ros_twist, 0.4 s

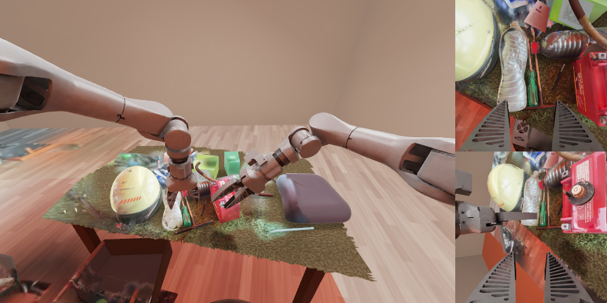R 349 40 186, -10 75 -66, 25 -62 -74, 60. L 408 188 117, 15 8 -99, 27 -96 -4, 90. Base. Camera -114 25 660, 86 -1 -50, -1 -100 0

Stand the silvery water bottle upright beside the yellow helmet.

right_twist: {linear: {x: 0.000, y: 0.000, z: 0.000}, angular: {x: 0.00, y: 0.00, z: 0.00}}
right_gripper: {position: 0.060}
left_twist: {linear: {x: 0.038, y: 0.055, z: 0.003}, angular: {x: -0.15, y: 0.11, z: -0.06}}
left_gripper: {position: 0.091}
cmd_vel: {linear: {x: 0.000, y: 0.000}, angular: {z: 0.000}}
